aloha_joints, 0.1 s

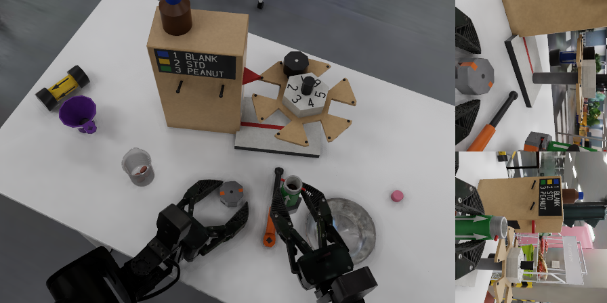R joints -15 -41 61 -98 -30 -22 -9, 441 15 134, 72 70 -1, 70 -72 0, 32. L joints 17 21 -22 -101 12 0 9, 437 115 8, 91 -27 -31, -28 -96 0, 64. Camera 158 -4 826, 39 19 -90, 43 -90 0
[0.305, 0.358, -0.385, -1.771, 0.202, 0.001, 0.159, 0.68, -0.269, -0.719, 1.068, -1.718, -0.532, -0.384, -0.158, 0.34]

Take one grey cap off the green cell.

[0.311, 0.362, -0.384, -1.777, 0.204, 0.001, 0.160, 0.69, -0.269, -0.719, 1.068, -1.718, -0.532, -0.384, -0.158, 0.21]
